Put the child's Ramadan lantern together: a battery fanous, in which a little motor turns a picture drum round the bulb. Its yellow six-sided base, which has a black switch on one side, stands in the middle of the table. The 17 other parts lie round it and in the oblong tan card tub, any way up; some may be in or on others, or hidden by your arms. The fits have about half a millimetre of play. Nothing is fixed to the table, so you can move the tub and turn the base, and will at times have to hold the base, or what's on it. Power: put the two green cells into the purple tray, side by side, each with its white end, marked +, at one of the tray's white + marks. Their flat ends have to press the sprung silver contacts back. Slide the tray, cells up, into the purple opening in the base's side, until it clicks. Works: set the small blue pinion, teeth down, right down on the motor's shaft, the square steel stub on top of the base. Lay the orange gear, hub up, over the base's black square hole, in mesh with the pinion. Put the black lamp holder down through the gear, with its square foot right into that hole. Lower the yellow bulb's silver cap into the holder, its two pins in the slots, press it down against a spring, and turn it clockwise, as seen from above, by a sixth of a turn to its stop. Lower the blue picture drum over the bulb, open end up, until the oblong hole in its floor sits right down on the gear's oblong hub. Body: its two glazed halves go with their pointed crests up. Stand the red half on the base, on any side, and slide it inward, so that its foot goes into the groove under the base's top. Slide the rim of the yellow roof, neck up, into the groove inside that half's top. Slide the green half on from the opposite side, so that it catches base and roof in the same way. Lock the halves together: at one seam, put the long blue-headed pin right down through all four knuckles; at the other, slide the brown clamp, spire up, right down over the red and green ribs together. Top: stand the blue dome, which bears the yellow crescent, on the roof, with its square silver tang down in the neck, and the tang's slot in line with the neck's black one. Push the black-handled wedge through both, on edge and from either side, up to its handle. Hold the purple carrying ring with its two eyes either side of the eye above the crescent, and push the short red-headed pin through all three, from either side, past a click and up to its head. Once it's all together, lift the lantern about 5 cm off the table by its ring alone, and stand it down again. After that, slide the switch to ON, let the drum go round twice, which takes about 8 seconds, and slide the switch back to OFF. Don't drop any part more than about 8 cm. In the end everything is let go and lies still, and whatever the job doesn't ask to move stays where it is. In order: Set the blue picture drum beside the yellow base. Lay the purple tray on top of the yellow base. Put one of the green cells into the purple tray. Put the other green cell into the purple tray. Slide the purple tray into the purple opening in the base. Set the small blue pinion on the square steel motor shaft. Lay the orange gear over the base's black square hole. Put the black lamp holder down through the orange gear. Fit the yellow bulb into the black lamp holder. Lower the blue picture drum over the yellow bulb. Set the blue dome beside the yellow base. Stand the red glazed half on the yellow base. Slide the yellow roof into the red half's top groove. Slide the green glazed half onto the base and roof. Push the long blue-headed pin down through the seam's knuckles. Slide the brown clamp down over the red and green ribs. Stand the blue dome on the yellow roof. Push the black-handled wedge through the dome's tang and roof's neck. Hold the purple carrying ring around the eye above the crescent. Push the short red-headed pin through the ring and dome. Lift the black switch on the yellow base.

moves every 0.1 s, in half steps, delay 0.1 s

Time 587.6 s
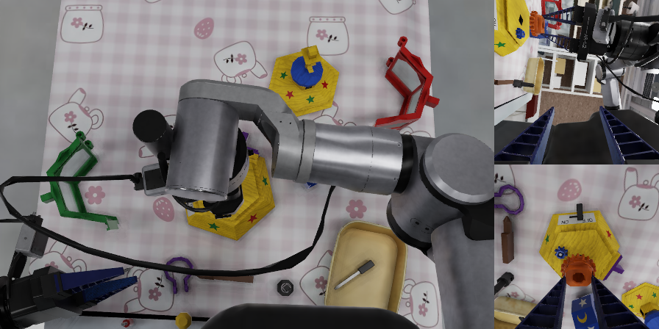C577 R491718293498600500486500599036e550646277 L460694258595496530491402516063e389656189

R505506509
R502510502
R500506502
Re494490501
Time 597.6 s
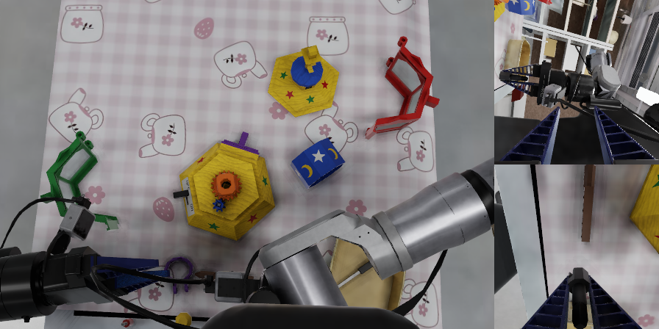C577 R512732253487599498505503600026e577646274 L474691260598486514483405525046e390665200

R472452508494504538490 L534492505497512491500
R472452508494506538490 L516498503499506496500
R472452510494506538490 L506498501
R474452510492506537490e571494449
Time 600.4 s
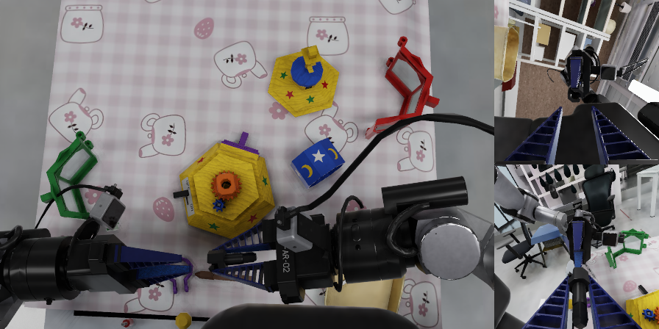C577 R487688261402520493499530595026e612661233 L480689261598480507479406529041e392670207

L510500502
L520498501
L531494499
L533494499
L529494499
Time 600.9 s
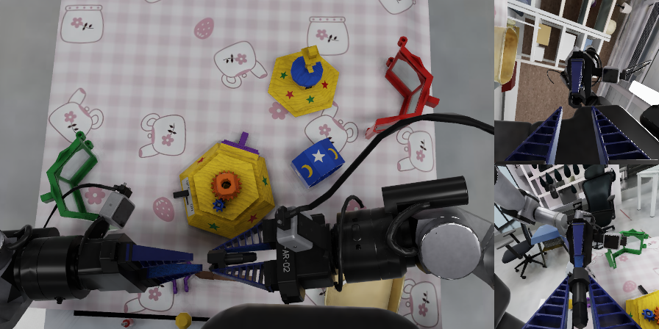C577 R487688262402520493499530595026e612661233 L484689262598481507479406529041e393671207

L520496499
L516496501
L514498500
L512498500
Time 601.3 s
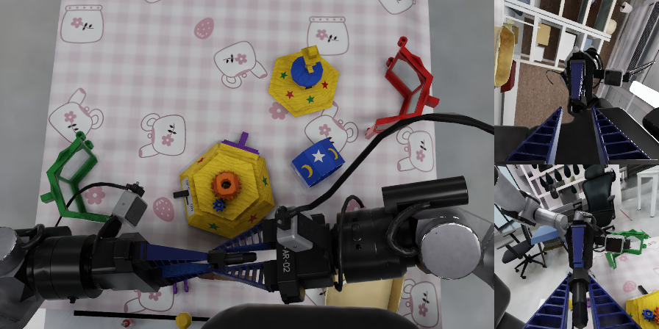C577 R487688262402520493499530595026e612661233 L488688262598480507479406529041e394673207

L512498500
L510498500
L508498499
L508498501
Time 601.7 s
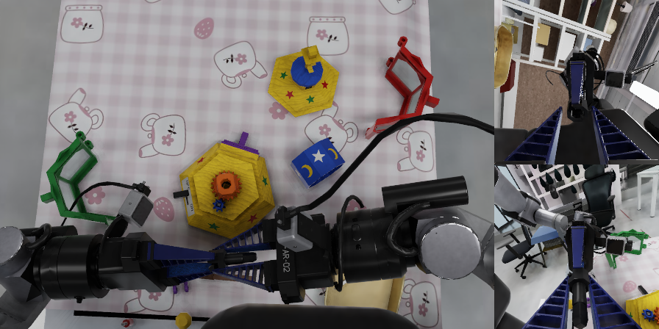C577 R487688262402520493499530595026e612661233 L491687262598480507479407529041e395673208

L510498502
L506498499
hold
L500502500500500498460
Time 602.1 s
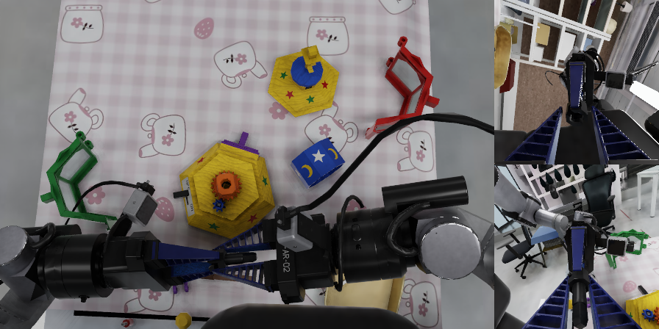C577 R487688262402520493499530595026e612661233 L492687262598480507479406529041e395674208

L500502500500500498460
L500502500500500500474
L498500500500500500475
L498500500500500500475
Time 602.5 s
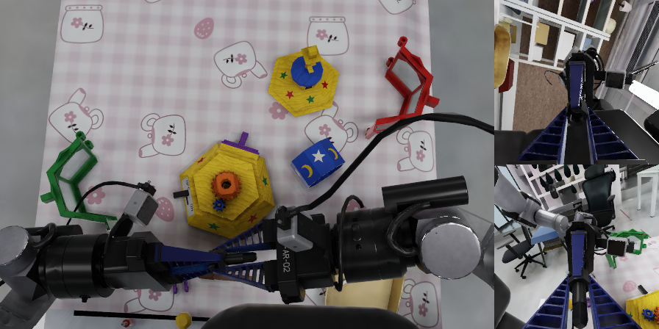C577 R487688262402520493499530595026e612661233 L492687262598480507478407529025e395674208

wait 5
R500500500500500500514
R500502500500500500513
R500502500500500500511
hold
hold
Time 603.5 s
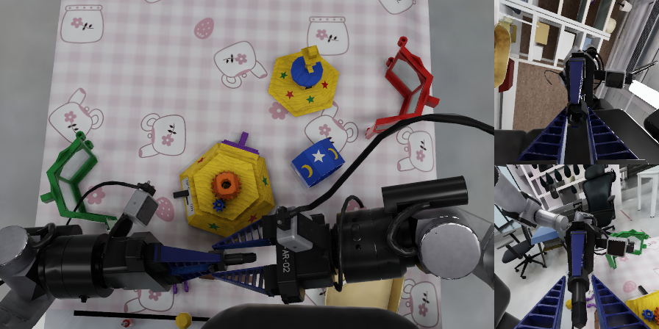C577 R487688261402520493499530595037e612661233 L492687262598480506479407529025e395674208

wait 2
R506498499
R514496500
R528496502
R534494503e506510461
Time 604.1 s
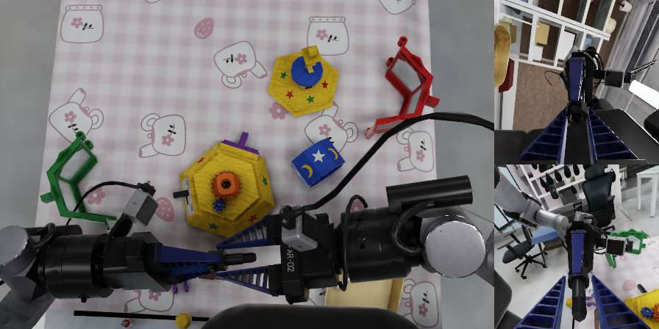C577 R489687262402520493499530595038e612661231 L492687262598480507479407529025e395674208

R532494503e502518460
R523494506
R514498504
R514498502
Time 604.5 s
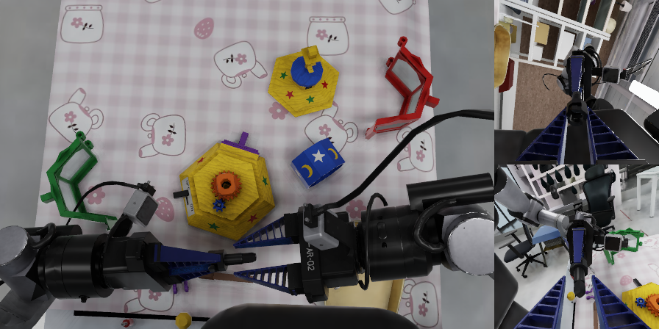C577 R494686262402520493499530595038e613663225 L492687262598480507479407529025e395674208

R516498501e494518477
R516498503e490524472
R514496504
R514498504
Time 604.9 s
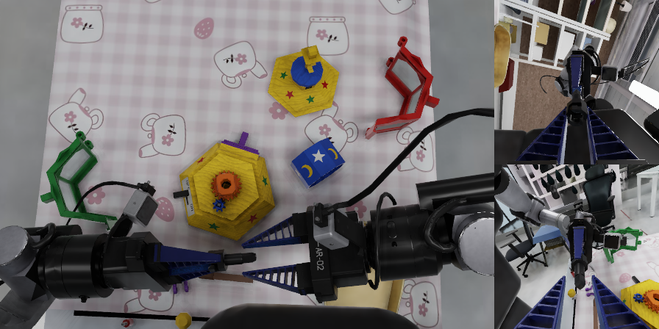C577 R497686262402520492499530595038e613665222 L492687262598480507479407529025e395674208

R512500502
R508500501e492514487
Re492516489
hold
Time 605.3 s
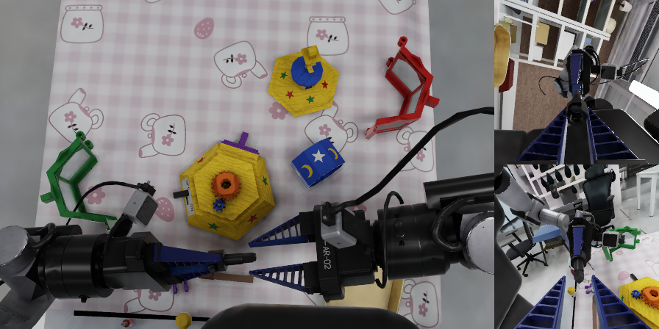C577 R499685262402520493499530595038e612666220 L492687262598480507479407529025e395674208

hold
hold
L489502506499500506490
L476502510498500512490
L455500517499500520490
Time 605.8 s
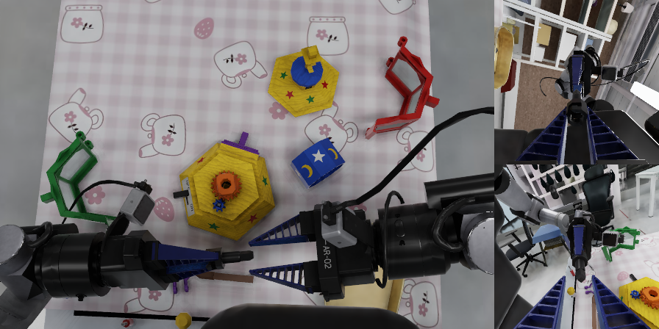C577 R499685262402520493499530595038e612667220 L490687263598483507481406529025e394672208

L442500523498500526490
L456498519499500520490
L463498518498500524490
L454502523495500532490
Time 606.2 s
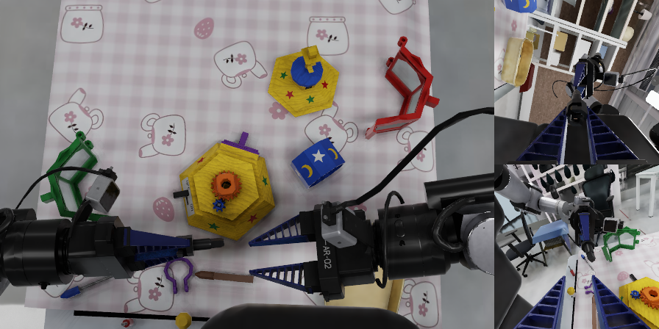C577 R499685262402520493499530595038e612667220 L480688267600499508497405531025e386661211

L468500523496500536490
L489500520496500538490
L499500516498502538490
L503498517498502536490e484426534
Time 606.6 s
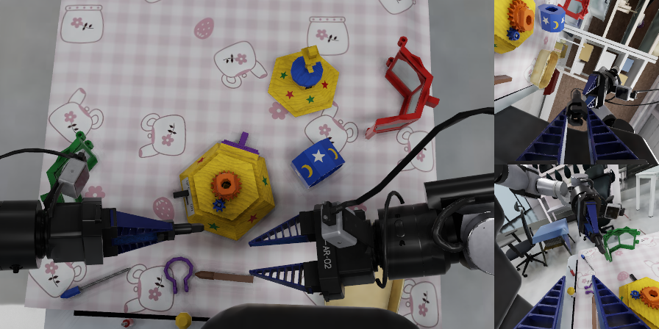C577 R499685262402520493499530595038e612667220 L474689273596526509522409535025e379645216

L504498515498502536490e492426539
L503498517498502538490
L504500515498502538490
L504500515498502536490
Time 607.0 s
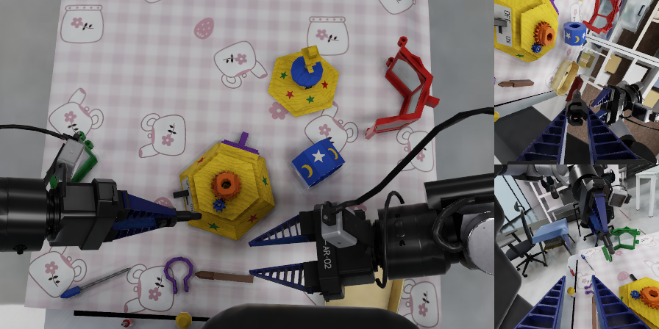C577 R499685262402520493499530595038e612667220 L474689277585552508546420537025e378629225

L501498516496502536490
L501498518498502536490
L503498519498502538490
L505496517498502536490
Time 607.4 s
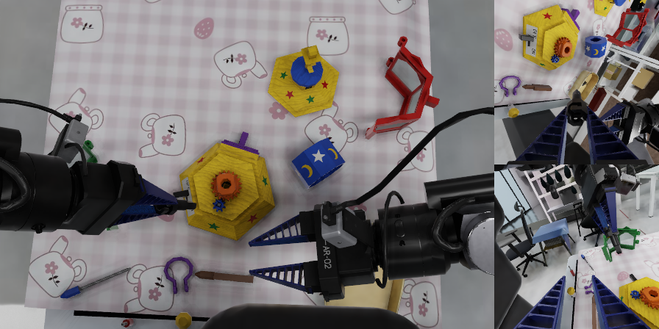C577 R499685262402520493499530595038e612667220 L474690281567574506566437541025e380623235

L505496519500502536490
L503498519498502536490
L505498521498502536490
L504502525498500538490
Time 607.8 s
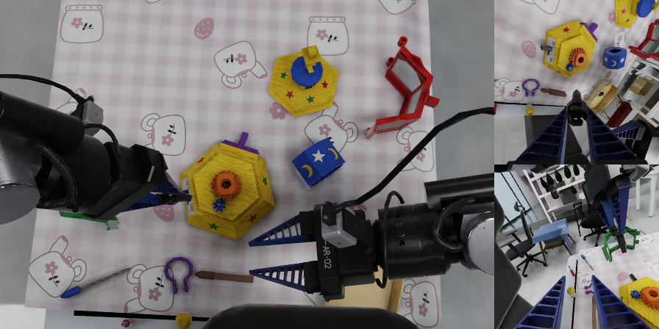C577 R499685262402520493499530595038e612667220 L474690284547588504579456541025e385628248

L520518526496500536490
L534532526497500534490
L544542519498502528490
L544544517498502522490
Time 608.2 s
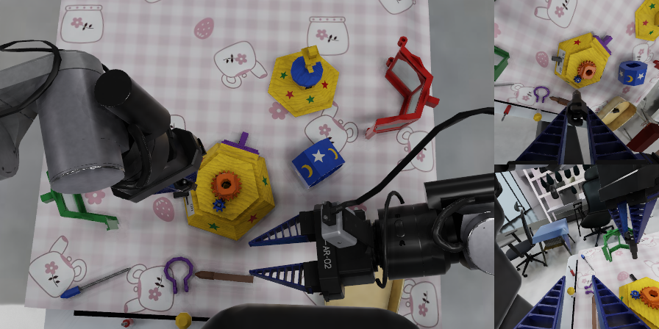C577 R499685262402520493499530595038e612667220 L479695290520598501589481543025e403633268

L536542514499500520490
L526528512500498514490
L519524509498498510490
L515524508500498510490
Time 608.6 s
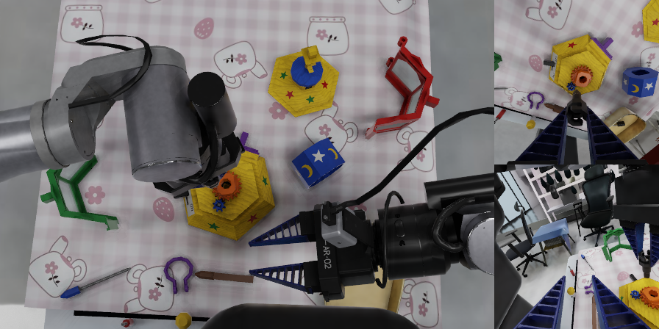C577 R499685262402520493499530595038e612667220 L487703292509600500590492542025e418637277

L513522506500500510490e532490515
L509518506499500506490e524484512
L505514507499498506490
L505510505
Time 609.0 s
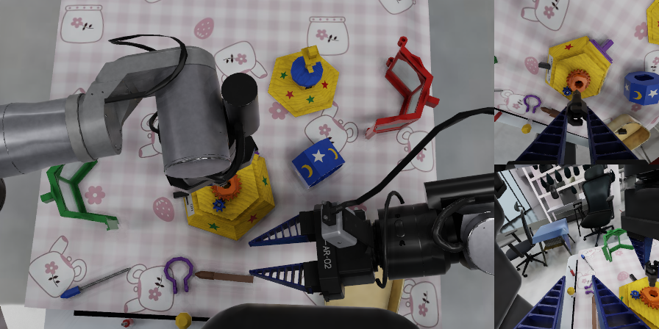C577 R499685262402520493499530595038e612667220 L489707293503600499590497543025e423636279

L506508503
L501506504502500502490
L500506502
L500508502e508488503
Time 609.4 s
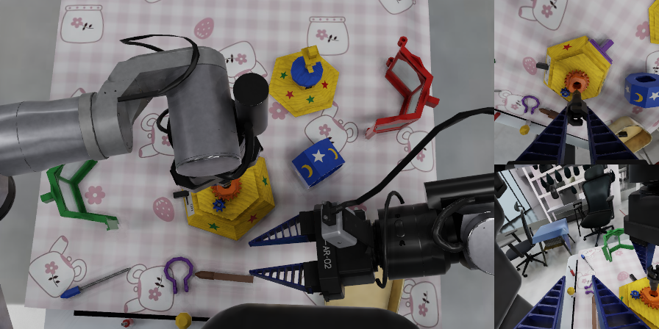C577 R499685262402520493499530595038e612667220 L490709293502600499590498543025e426636280

L502510502499500504490e508488503
L497508504
L498504502
hold
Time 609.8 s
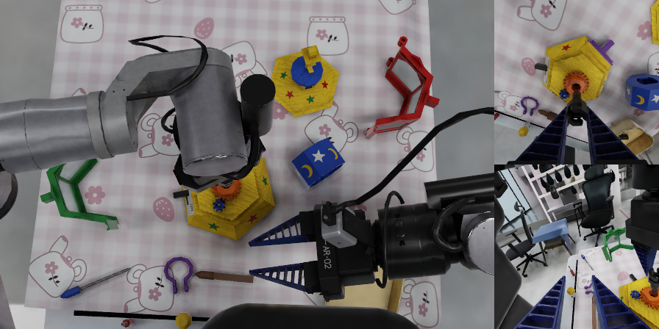C577 R499685262402520493499530595038e612667220 L491710294501600499590500543025e427635281

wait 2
L498508502
L498514502502498500490
L498518500
L498520498
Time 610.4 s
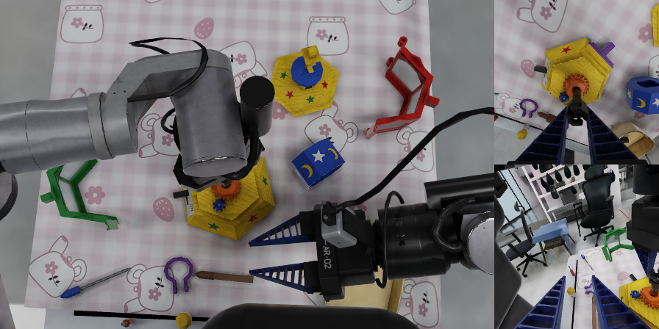C577 R499685262402520493499530595038e612667220 L491711294500600500590500543025e427636281

L498520498
L498518498
L498518500
L500520500
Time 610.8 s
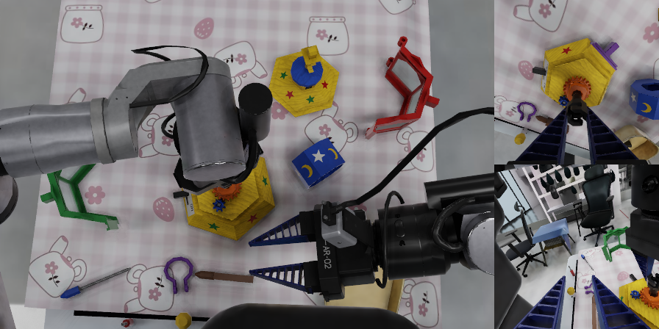C577 R499685262402520493499530595038e612667220 L490716294501600500590500543025e427638280

L500520498
L500520498
L500518500
L498514500
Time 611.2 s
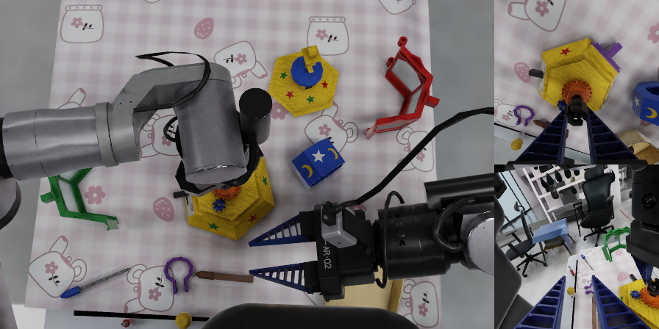C577 R499685262402520493499530595038e612667220 L490719294501600500590500543025e427640280

L498512500
L500512500
L500512500
L500510500
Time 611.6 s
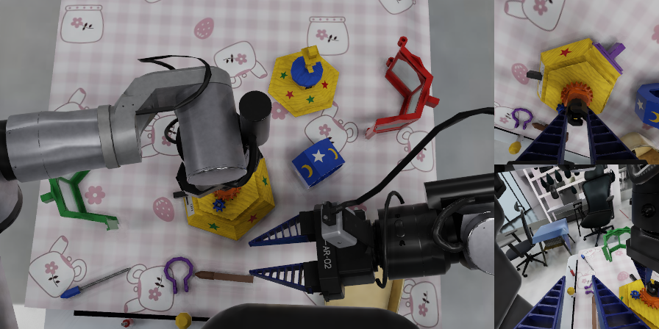C577 R499685262402520493499530595038e612667220 L490722294500600500590500543025e427641280

L500506500
L500504500
L500504500
hold
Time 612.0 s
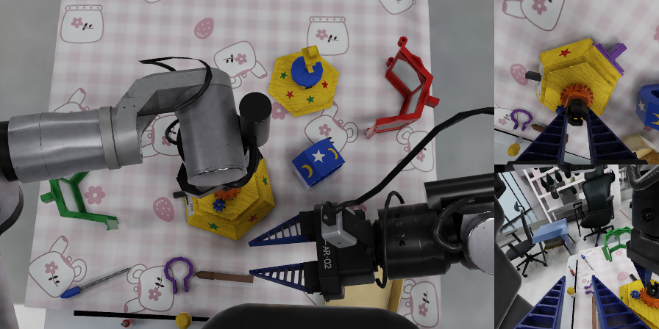C577 R499685262402520493499530595038e612667220 L490723294500600500590500543025e427642280

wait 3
L500502500500500500514
L500502500500500500511
L500500500500500500508
hold
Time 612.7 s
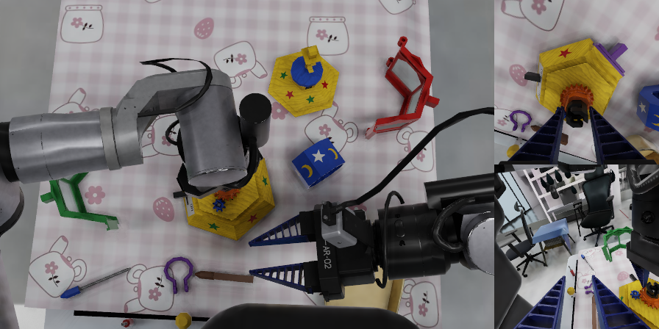C577 R499685262402520493499530595038e612667220 L490723294500600500590500543036e428642280

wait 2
L500492500
L500488500
L500470500
L500456500
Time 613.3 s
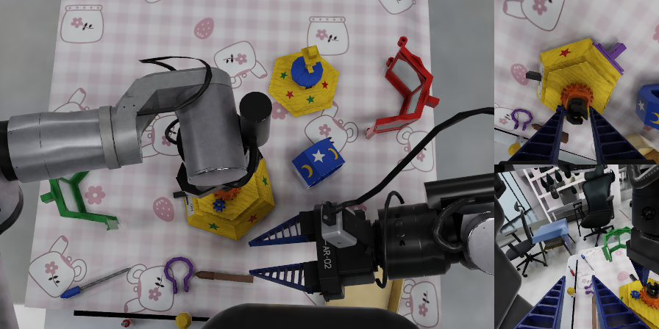C577 R499685262402520493499530595038e612667220 L490722294500600500590500543036e427641280

L502456502
L500462502
L500480500
L502494502
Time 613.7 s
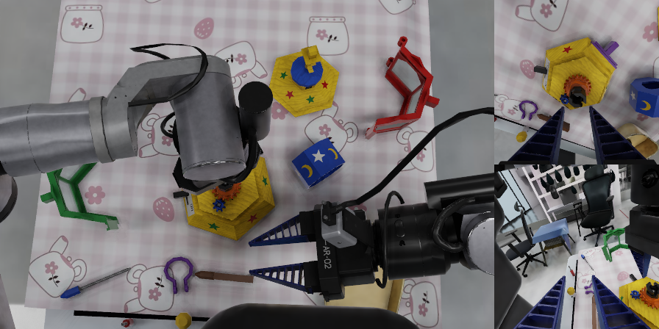C577 R499685262402520493499530595038e612666219 L490714294500600500590500543036e427637280

hold
hold
R507508505500506498500 L494500485500502502500
R515514510501510496500 L491500470500506502500
R526522516501518492500 L482500450497512504500
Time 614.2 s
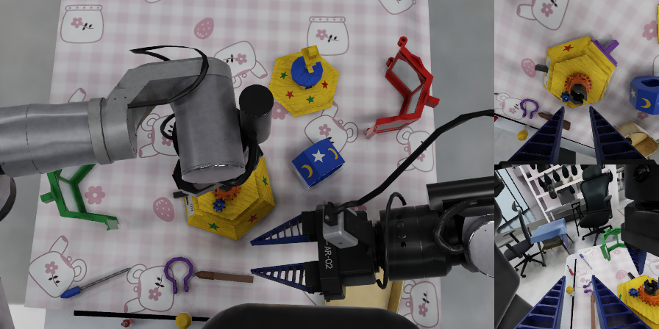C577 R500686263402521495502530595038e613666218 L490713292500600500591500542036e426637280

R533528521504522490500e505500446 L476502435495514503500
R530526517503518492500e498506449 L479502440495514503500
R527522519503520492512 L479502440495516503500
R531528521504524490512 L476502433494518501500
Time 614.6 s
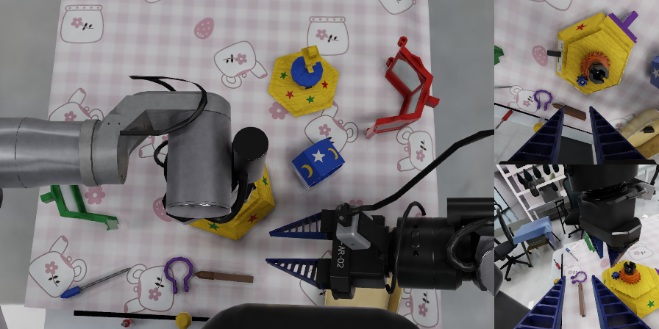C577 R506692267404527510517527595040e614665209 L486713281498600498594503533036e423636279

R533530520502522490507 L475502427494520501500
R521518509501512494500 L485502455496512501500
R520516511501514494513e493504468 L485502455496512501507
R529524521504520490512e492502460 L477502440494516499507
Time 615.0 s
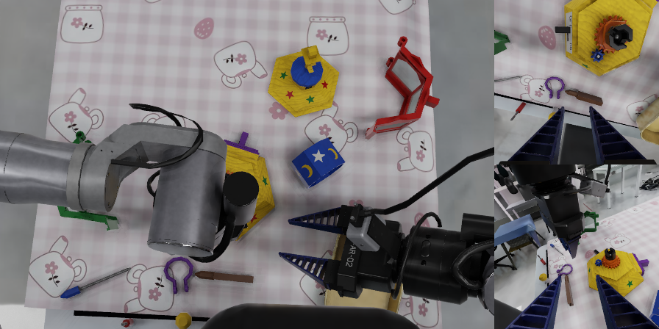C577 R511697270408532521530525592049e615662203 L483713270497600495597504522036e420637278

R533528521504524490507 L475502429492520499500
R520516511501514494500 L485502457496512499500
R520518511501514494512 L487512457496510497500
R533526521504522490512 L483522443495514495500
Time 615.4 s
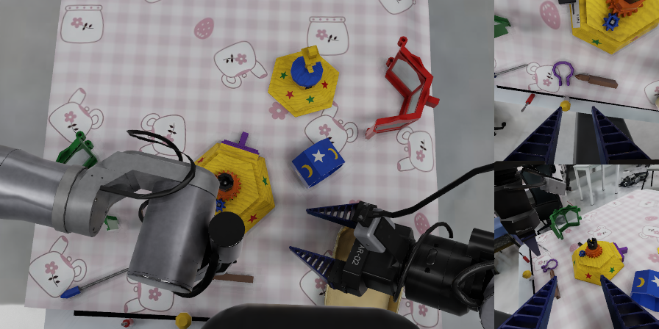C577 R518702274415538536545520587063e614661196 L479713259497600492599504511042e417638276

R534528518504522490507 L480524436492514497500
R533528521504522490513 L481534444494512497500
R537532524504526490513 L482546448496510497500
R531526519503522492507 L483540455496508499500
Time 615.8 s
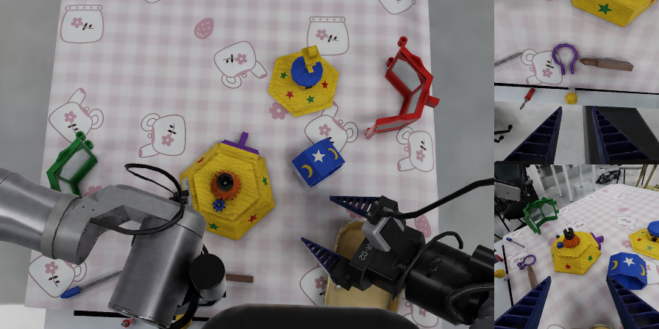C577 R524708278424543548559514580077e613661191 L476718249499599489600501502042e414642274

R535530522502524490509 L489530466496504499500
R546538530504530486508 L494528473496504497500
R530524517503520492505 L495518481
R521530522501520494500 L498506489
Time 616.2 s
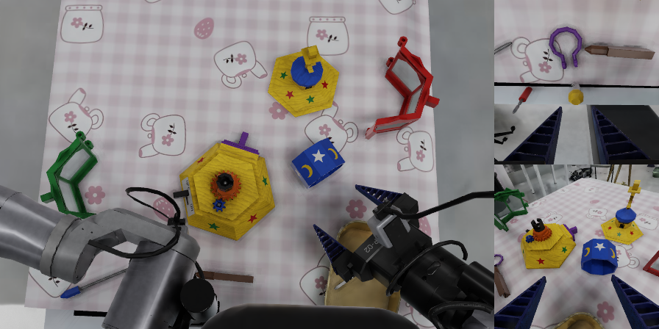C577 R533716284440547564575506566091e603668181 L473726242500599487600500498042e412647272

R527540537504524490500
R513528522501516494500
R497524522498506498500
R487522528
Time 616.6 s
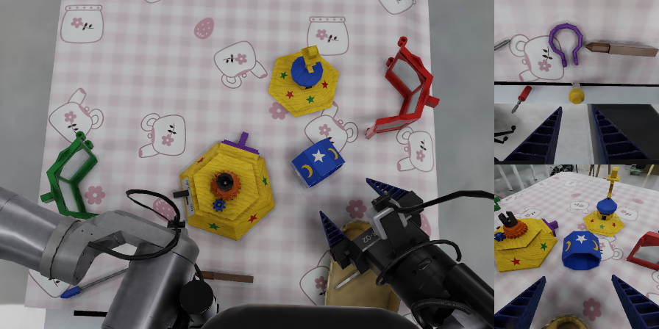C577 R537721289451550572582501557091e593675178 L473726241500599487600500498042e412648271

R485522528500504500500
R488518522
R489514518
R494508511
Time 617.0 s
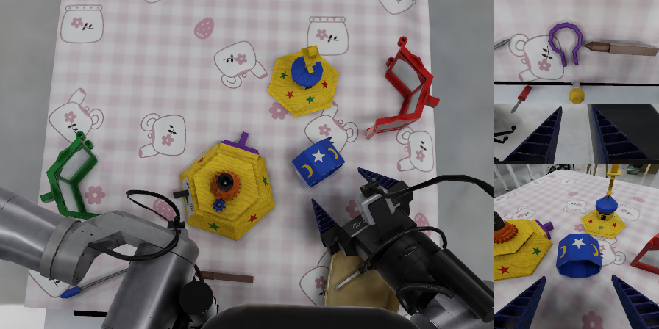C577 R535726295453550573584500555091e588681182 L473726241500599487600500497042e412648271

R493508507
R492508509
R492506509
R492506509
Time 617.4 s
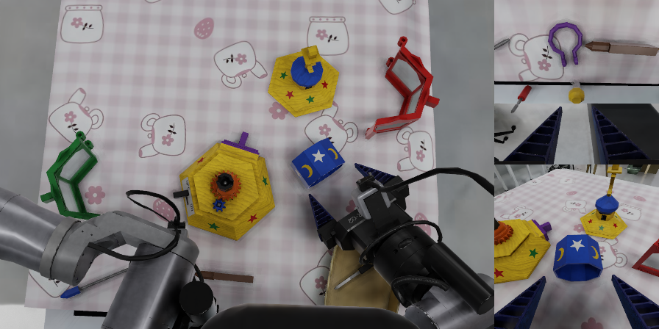C577 R534727297453550573584500554091e587682184 L473726241500599487600500497042e412648271

R493506507
R493506507
R493506507
R495504505
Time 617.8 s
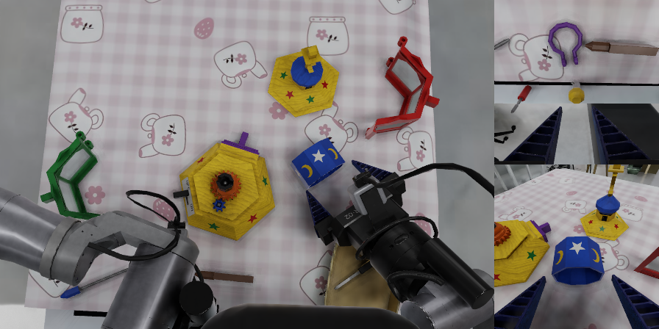C577 R533728298453550573584500554091e586683185 L473726241500599487600500497042e412648271

R496502501
hold
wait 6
L498508500
L498518498
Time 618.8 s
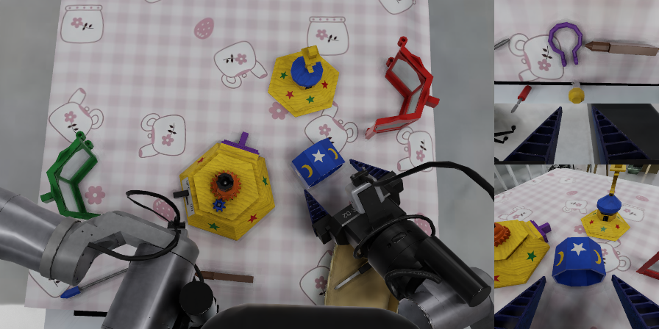C577 R532728299452550573584501555091e586684186 L473727241500599487600500497042e412648271

L499526496
L499528496
L498524498
L498518498
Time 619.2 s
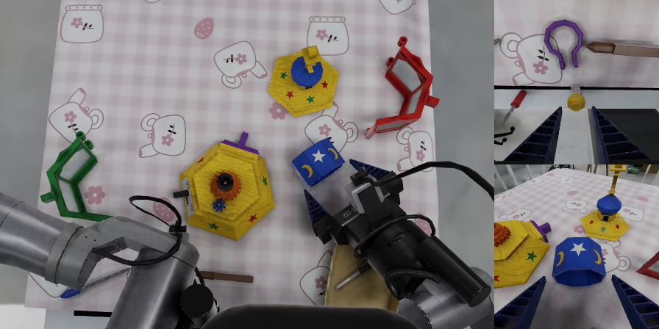C577 R532728299452550573584500555091e586684186 L473731240500599487600500498042e412651270

L498516500
L498514500
L500512500
L500510500
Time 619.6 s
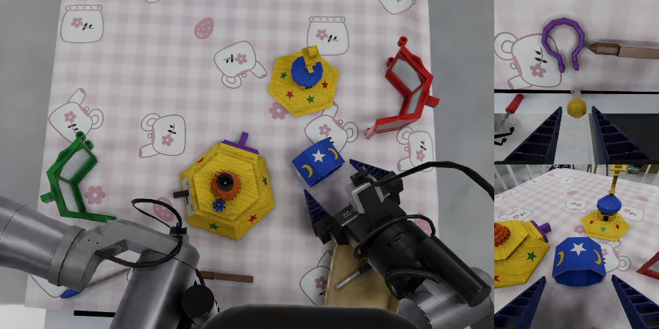C577 R532728299452550573584500555091e586684186 L473734240500599487600500498042e412652269

L498510500
L498508500
L500506500
L500506502
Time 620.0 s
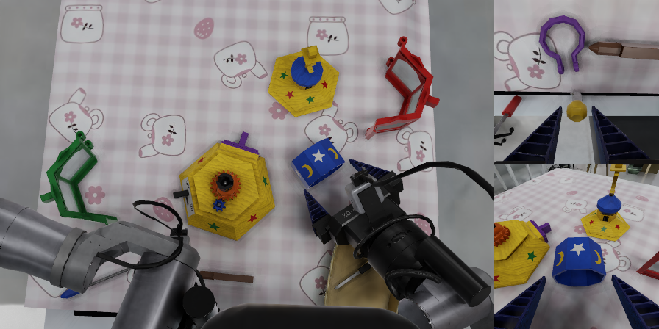C577 R532728299452550573584500555091e586684186 L473736239500599487600500498042e412653269

L500506502
hold
L500500502500502500460
L498500502500502500460
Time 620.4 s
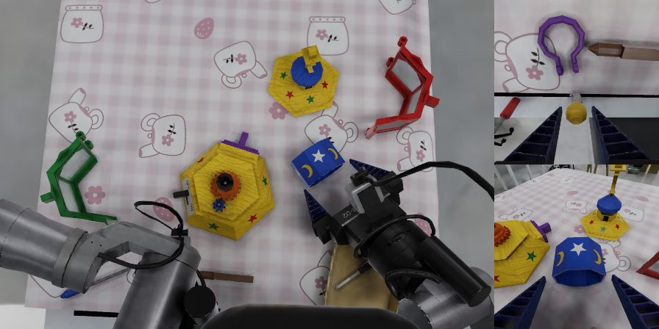C577 R532728299452550573584500555091e586684186 L473737239500599487600500498042e412654269

L498500502500500500472
L500500502500500500476
L500500502500500502476
L500500502500500502476
